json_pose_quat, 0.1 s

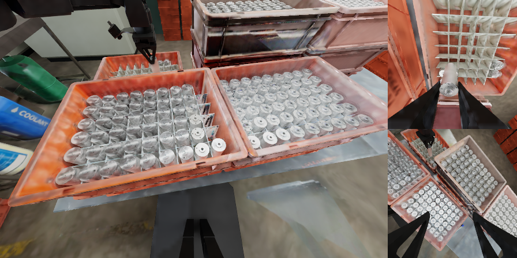R 532 -253 527, 45 33 -83, 81 -55 22, 84. L 686 194 202, 0 3 -100, 99 17 1, 34. Base. Camera 218 25 444, 50 0 -87, 0 -100 0
{"right": {"position": [0.532, -0.253, 0.527], "rotation": [0.033, -0.830, -0.475, -0.290], "gripper": 0.084}, "left": {"position": [0.686, 0.194, 0.202], "rotation": [0.008, -0.645, -0.764, -0.012], "gripper": 0.034}, "base": [0.000, 0.000, 0.000]}

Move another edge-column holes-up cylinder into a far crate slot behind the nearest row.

{"right": {"rotation": [0.033, -0.831, -0.474, -0.289]}, "left": {"position": [0.687, 0.197, 0.192], "rotation": [0.010, -0.644, -0.765, -0.010], "gripper": 0.018}}
